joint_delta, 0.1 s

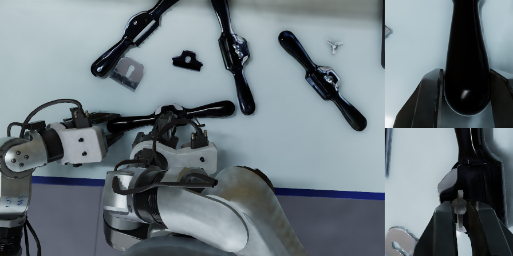R joints -121 16 106 12 -49 -60 52, 172 58 36, 43 -13 -89, -90 -15 -41, 7. L joints 19 39 9 -24 0 8 -68, 140 142 13, 23 -71 -67, -95 -32 2, 26. Camera 313 54 704, -22 -5 -97, 18 -98 1

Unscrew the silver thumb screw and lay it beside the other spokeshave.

R486499493492519494511493 L500500500500500499501474
